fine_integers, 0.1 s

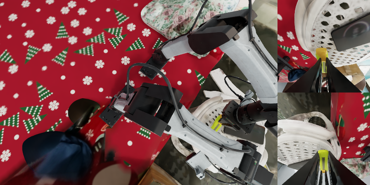R 367 -51 503, 0 21 -98, -100 4 1, 24. L 372 51 517, -4 -22 -98, 100 -7 -2, 12. Camera 142 -181 1110, -15 18 -97, 77 64 0
36728,-5055,50343,-20688,21529,2378,2416,37188,5082,51713,21929,20438,-2645,1250

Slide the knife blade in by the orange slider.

36789,-4990,50360,-20553,21615,2461,0,37426,5530,51727,22027,20632,-2202,2574
